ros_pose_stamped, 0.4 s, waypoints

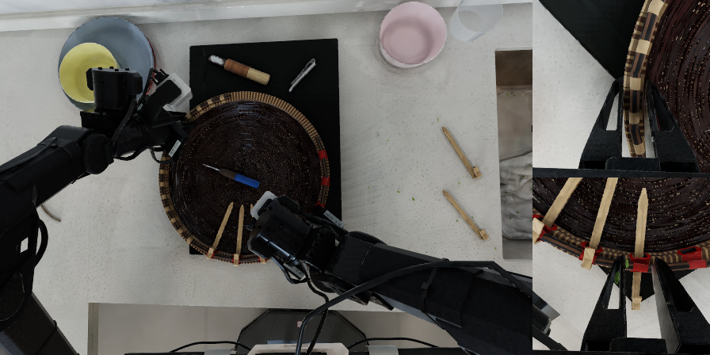R 241 -22 89, 16 18 -97, 74 -67 0, 21. L 454 182 47, 31 -35 -88, -75 -66 0, 14. Camera 297 -26 706, 6 9 -99, -6 -99 -10
right_pose: {position: {x: 0.2411, y: -0.0222, z: 0.0891}, orientation: {x: -0.908, y: -0.400, z: -0.112, w: 0.051}}
right_gripper: {position: 0.0210}
left_pose: {position: {x: 0.4542, y: 0.1818, z: 0.0474}, orientation: {x: 0.885, y: -0.397, z: 0.220, w: 0.100}}
left_gripper: {position: 0.0139}

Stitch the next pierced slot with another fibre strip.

right_pose: {position: {x: 0.2477, y: -0.0168, z: 0.0762}, orientation: {x: -0.908, y: -0.399, z: -0.119, w: 0.054}}
right_gripper: {position: 0.0218}
left_pose: {position: {x: 0.4522, y: 0.1807, z: 0.0464}, orientation: {x: 0.885, y: -0.399, z: 0.217, w: 0.100}}
left_gripper: {position: 0.0000}
